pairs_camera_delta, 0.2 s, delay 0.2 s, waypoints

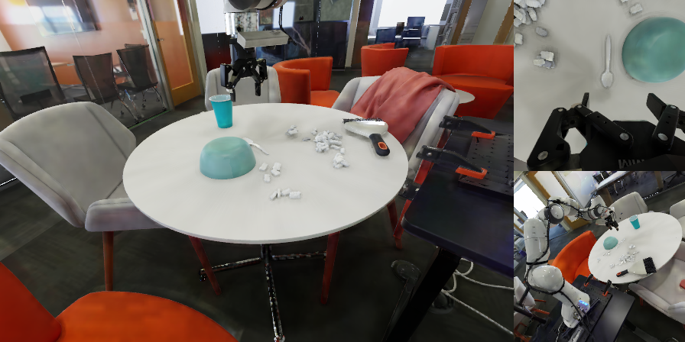R -32 -223 701, 5 84 53, -81 35 -48, 88. Camera 347, -6 -84 -54

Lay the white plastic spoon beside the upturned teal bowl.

position x=+9 y=+0 z=-4 rotation rx=-0.1 ry=+0.5 rz=-0.6
